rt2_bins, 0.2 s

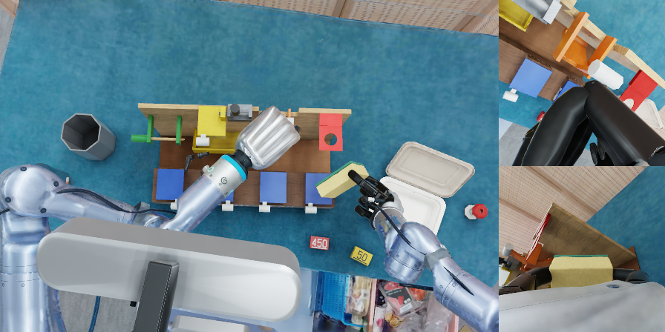R 403 -250 186, 81 53 -24, 14 -57 -81, 59, tips -20 85 128, -34 130 146, -35 76 91, -47 74 74, -60 69 60. L 437 -67 282, 17 -31 -94, 65 -68 34, 0, tips 4 98 105, 28 100 138, 31 83 91, 43 85 73, 56 79 58. Camera 228 -37 1107, 17 3 -98, 16 -99 0

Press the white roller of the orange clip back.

0 136 141 123 157 122 101 122 128 128 128 128 128 128 128 128 128 128 128 128 128 128 128 128 128 128 128 128 128 255 128 128 128 128 128 128 128 128 128 128 128 128 128 128 128
